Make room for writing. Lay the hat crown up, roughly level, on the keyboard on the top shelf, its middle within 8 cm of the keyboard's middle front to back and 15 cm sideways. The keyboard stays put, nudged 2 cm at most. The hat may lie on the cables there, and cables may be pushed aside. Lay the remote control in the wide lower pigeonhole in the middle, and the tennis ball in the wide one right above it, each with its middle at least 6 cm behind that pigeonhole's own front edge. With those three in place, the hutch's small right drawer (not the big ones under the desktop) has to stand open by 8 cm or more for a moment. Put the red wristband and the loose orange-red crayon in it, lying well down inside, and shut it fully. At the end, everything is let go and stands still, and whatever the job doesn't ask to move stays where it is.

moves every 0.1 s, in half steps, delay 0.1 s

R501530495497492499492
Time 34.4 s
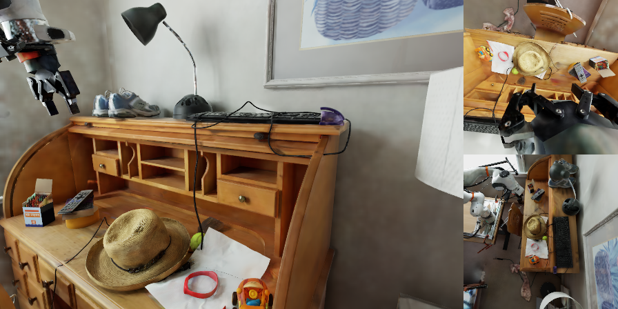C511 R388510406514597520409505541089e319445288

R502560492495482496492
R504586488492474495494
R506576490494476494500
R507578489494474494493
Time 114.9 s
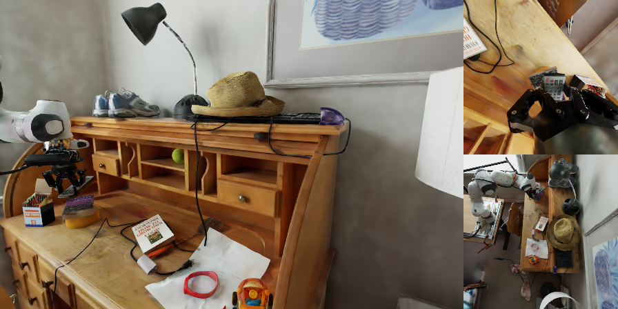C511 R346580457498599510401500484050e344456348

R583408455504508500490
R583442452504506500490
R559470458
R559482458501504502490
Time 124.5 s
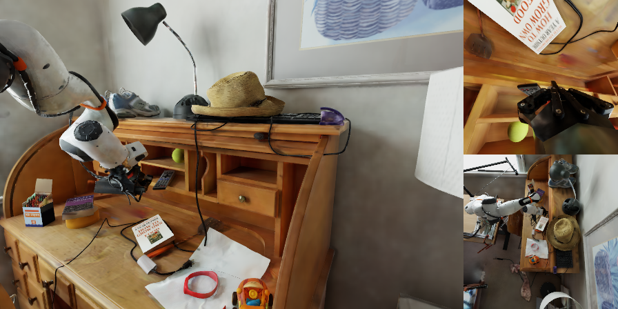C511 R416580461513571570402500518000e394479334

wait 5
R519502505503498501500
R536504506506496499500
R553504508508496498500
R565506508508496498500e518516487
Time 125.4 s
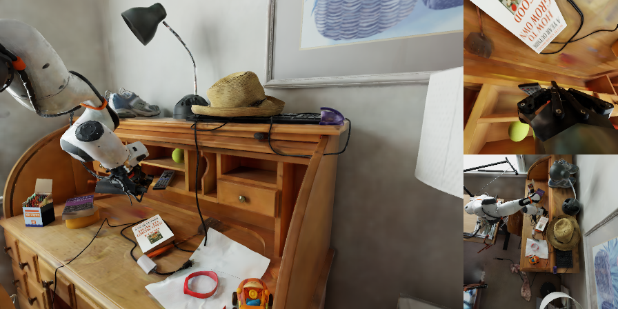C511 R418579461512570571402500517000e394479333

R568508508509496499500e516518492
R567510511507496500500
R567508511507498500500
R567506511507500500500
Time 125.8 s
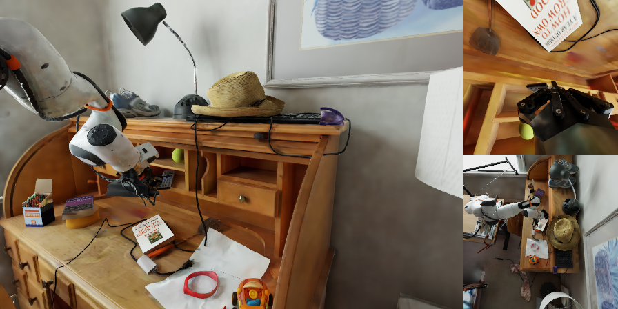C511 R427580460511567573401500514000e396479330

R559498513508500498500
R551496519511500498500
R521492527512500497500
R495488535515500498500
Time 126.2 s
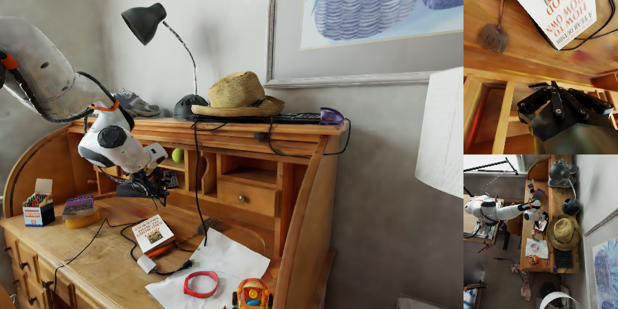C511 R433578460511565575401500514000e398481329

R478488548518500499500
R471492552519500496500
R472504559519502496500
R475512564519502496500
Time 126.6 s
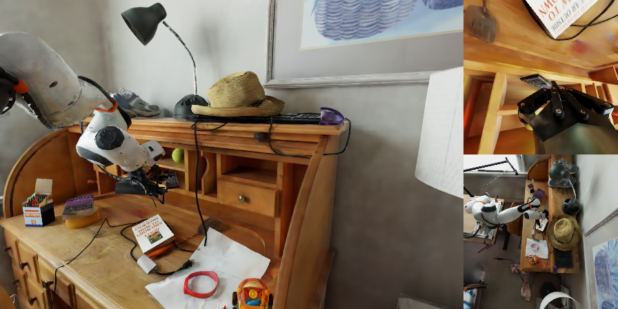C511 R428574467510558581401499513000e403489327

R483520566520502495500
R492524568520504495500
R506532564520506495500
R517538560519506496500e518624531
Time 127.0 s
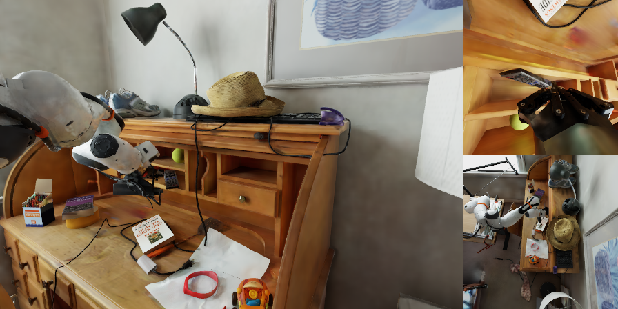C511 R423573474509551586401499511000e407501327

R533538550514508496500e510602529
R544536542511508498500
R550530533508510498500
R550522529506510499500
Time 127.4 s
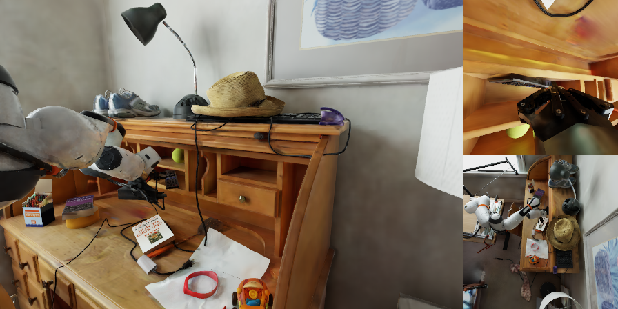C511 R424576480510544589401500511000e410513328

R543520525504508500500
R533520520502506499500e494520522
R530522519e494516522
R532524518502504499500
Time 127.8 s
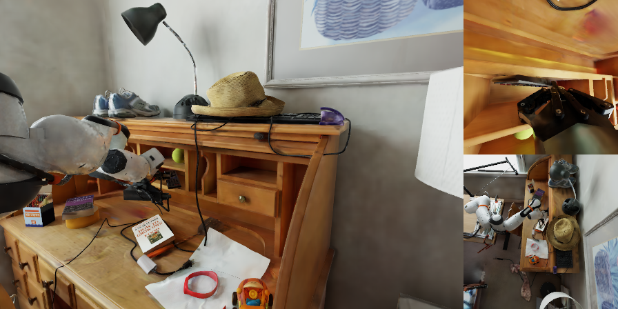C511 R428575481511541590401500512000e410515329

R535526519
R536528518
R530530515
R524530513
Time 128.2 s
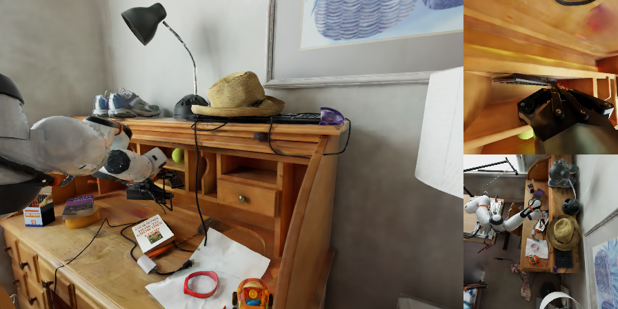C511 R430575482511540591401499512000e410516329

R520530514
R519530512
R519532512
R516528511
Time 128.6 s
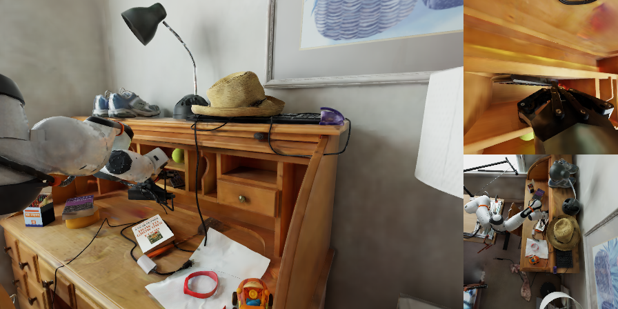C511 R431575483511540591401500512000e410516329

R512520509
R508510505
R504510500
R502510496
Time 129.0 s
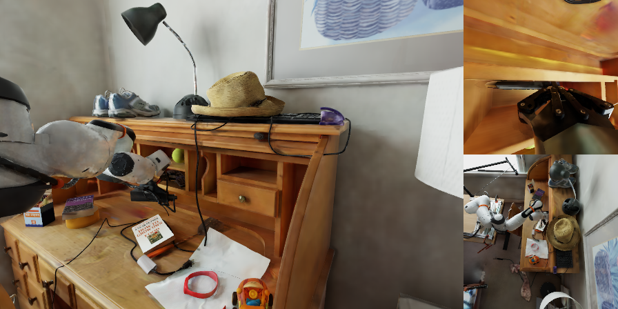C511 R432577485512540591401500514000e409517331

R501510495
R500510493
R500510493
R493500465492502502500
R485492437485502502500
R482488422482500501500
R474480399476500503500
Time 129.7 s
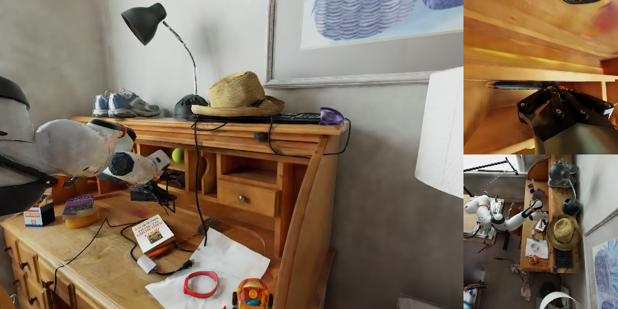C511 R432577483513542590401499515000e409514330

R470472383473498502500
R465468379472498500500
R461470372469498500500e452322443
R458476367466496502500e436314447
